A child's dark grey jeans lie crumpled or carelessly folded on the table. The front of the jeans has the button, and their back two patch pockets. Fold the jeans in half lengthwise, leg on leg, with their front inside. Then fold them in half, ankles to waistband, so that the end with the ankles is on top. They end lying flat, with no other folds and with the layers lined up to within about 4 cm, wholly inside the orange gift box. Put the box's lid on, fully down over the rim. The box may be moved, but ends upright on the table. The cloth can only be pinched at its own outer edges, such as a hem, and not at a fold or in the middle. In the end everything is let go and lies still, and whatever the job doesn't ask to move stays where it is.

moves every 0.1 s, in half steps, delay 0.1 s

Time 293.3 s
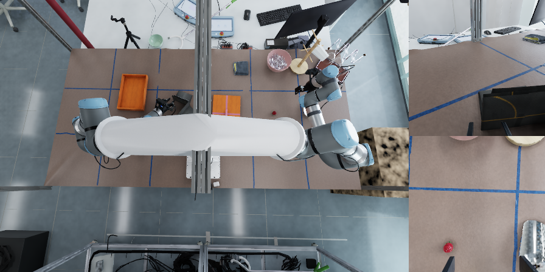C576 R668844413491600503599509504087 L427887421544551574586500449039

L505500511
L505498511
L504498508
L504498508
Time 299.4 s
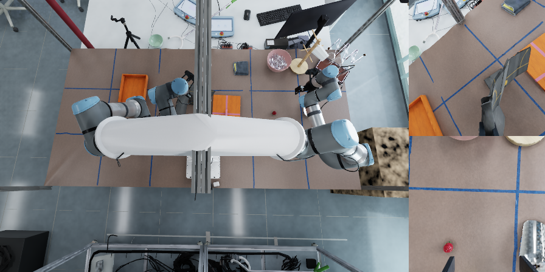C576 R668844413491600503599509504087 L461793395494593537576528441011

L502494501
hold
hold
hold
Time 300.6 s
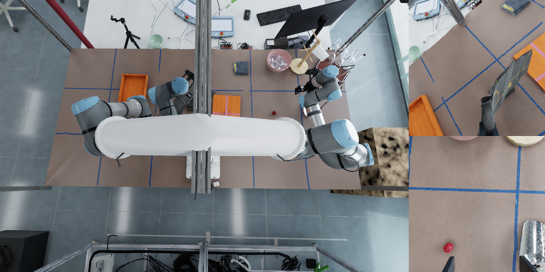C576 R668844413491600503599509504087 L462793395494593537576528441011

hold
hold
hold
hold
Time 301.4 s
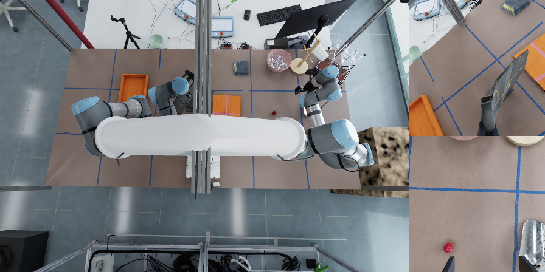C576 R668844413491600503599509504087 L462793395494593537576528441011

hold
hold
hold
hold
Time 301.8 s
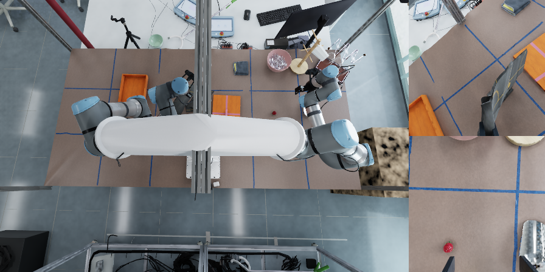C576 R668844413491600503599509504087 L462793395494593537576528441011

hold
hold
hold
hold
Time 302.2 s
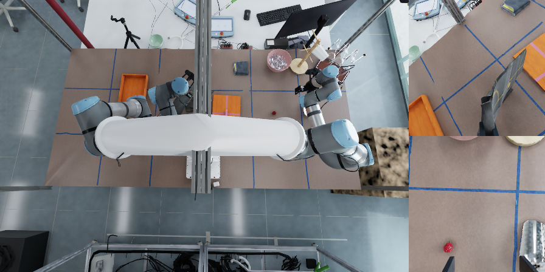C576 R668844413491600503599509504087 L462793395494593537576528441011

hold
hold
hold
hold
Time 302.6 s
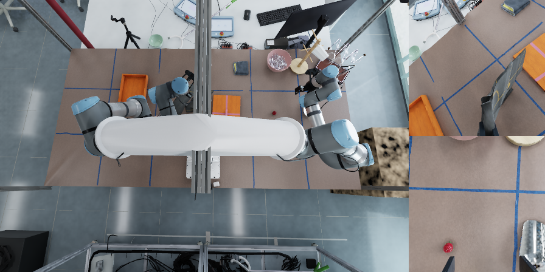C576 R668844413491600503599509504087 L462793395494593537576528441011

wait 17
L497510508498498499490
L494538530491490499490
L481578564482482498490
L461622604473470497490
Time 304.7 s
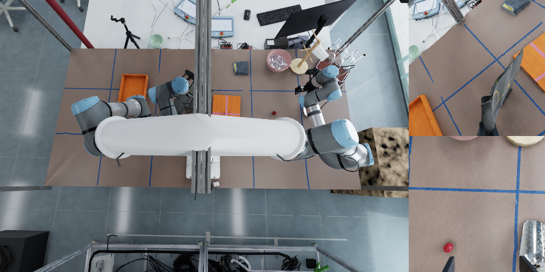C576 R668844413491600503599509504087 L462794396494593535577527442011

L431658642467462492490
L396678669462456489490
L408642638471464490490
L384634637472464488490
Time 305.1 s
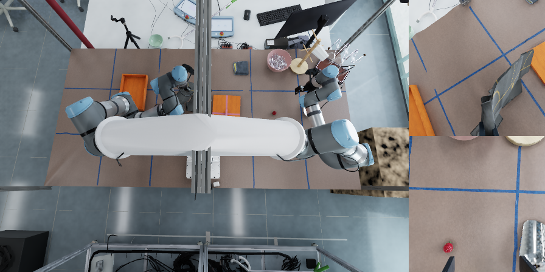C576 R668844413491600503599509504087 L456811411493597522585518450011

L379616623476466486490
L389594601480472487490
L415566573485480490490
L444540544492488494490
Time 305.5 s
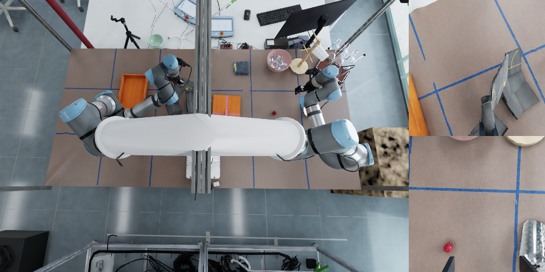C576 R668844413491600503599509504087 L443825426495599511592509461011

L469520525495492497490
L482510512
L491504506
L495502504
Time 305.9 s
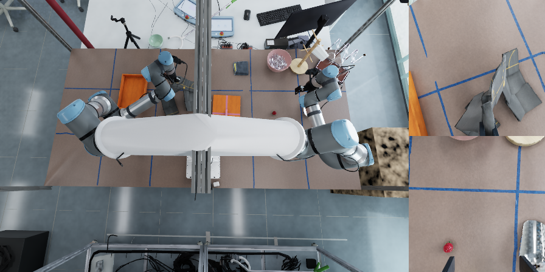C576 R668844413491600503599509504087 L438829430497600508593506464011

L496502502
hold
hold
hold
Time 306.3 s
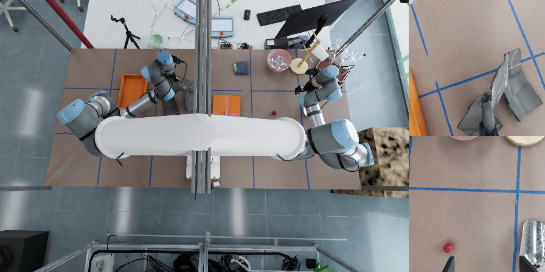C576 R668844413491600503599509504087 L437829430497600508594505465011

hold
hold
hold
L501506503
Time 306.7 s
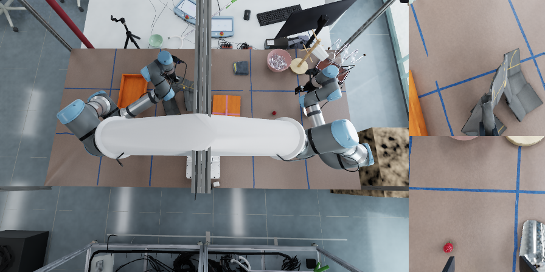C576 R668844413491600503599509504087 L437829430497600508594505465011

L498526513496496499490
L495556528489490498490
L488592547482482495490
L474628564475472491490
